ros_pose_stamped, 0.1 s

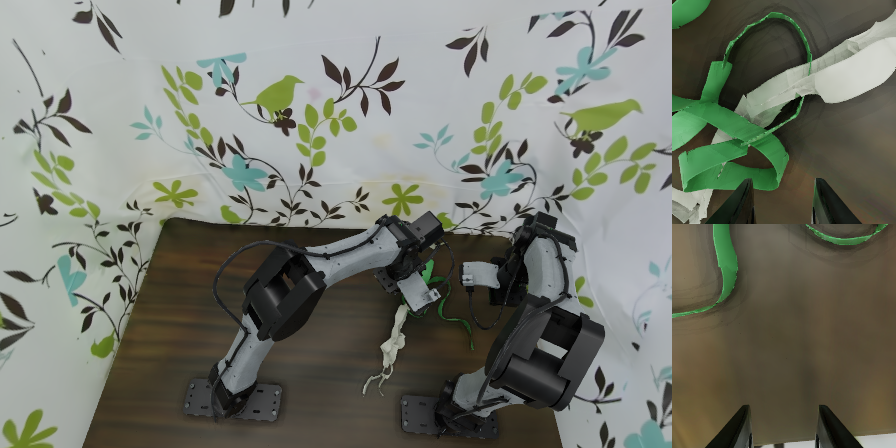R 247 -333 97, 2 2 -100, 100 -6 2, 32. L 272 -126 75, 7 -21 -98, -58 79 -21, 30. Camera -110 17 898, 55 2 -84, 7 -100 2
right_pose: {position: {x: 0.2475, y: -0.3328, z: 0.0973}, orientation: {x: -0.730, y: -0.684, z: -0.015, w: 0.001}}
right_gripper: {position: 0.0323}
left_pose: {position: {x: 0.2721, y: -0.1264, z: 0.0754}, orientation: {x: -0.307, y: 0.945, z: -0.110, w: 0.002}}
left_gripper: {position: 0.0297}

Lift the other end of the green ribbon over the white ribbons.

right_pose: {position: {x: 0.2467, y: -0.3326, z: 0.0841}, orientation: {x: -0.706, y: -0.709, z: -0.002, w: 0.007}}
left_pose: {position: {x: 0.2896, y: -0.1216, z: 0.1107}, orientation: {x: -0.285, y: 0.947, z: -0.139, w: 0.044}}
left_gripper: {position: 0.0304}
